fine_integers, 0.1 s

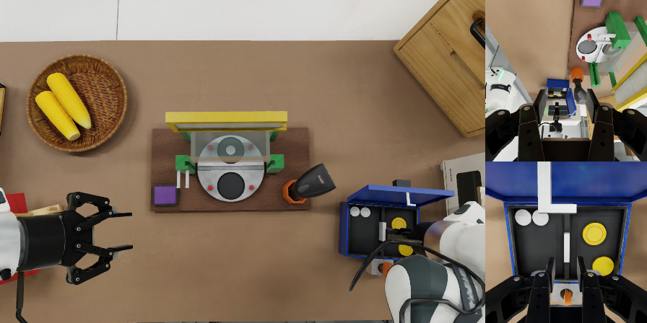R 405 -346 119, 1 3 -100, -8 -100 -3, 28. L 437 225 311, 3 -60 -80, 100 5 0, 53. Camera 484 11 870, 13 1 -99, -1 -100 -1
40501,-34554,11906,-31098,1319,-105,2811,43696,22521,31087,18006,18878,-5993,5336

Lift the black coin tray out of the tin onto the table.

40511,-34547,10800,-31079,1355,-66,2802,43693,22523,31086,18011,18878,-5992,5350
